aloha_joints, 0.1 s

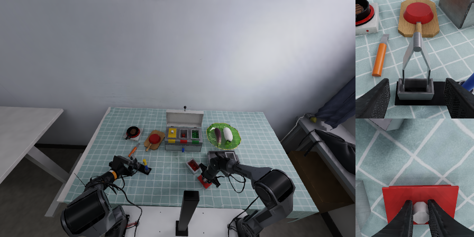R joints 31 95 -44 8 38 76, 219 -136 31, 2 11 -99, -77 -63 -8, 16. L joints 39 74 -13 88 -47 -44, 270 302 105, 77 -30 -56, -36 -93 1, 57. Camera -110 38 865, 70 0 -71, 2 -100 2
[0.677, 1.290, -0.235, 1.530, -0.813, -0.775, 0.57, 0.543, 1.661, -0.767, 0.137, 0.670, 1.334, 0.16]

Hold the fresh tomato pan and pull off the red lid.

[0.673, 1.294, -0.234, 1.514, -0.811, -0.754, 0.57, 0.543, 1.661, -0.767, 0.137, 0.670, 1.334, 0.01]
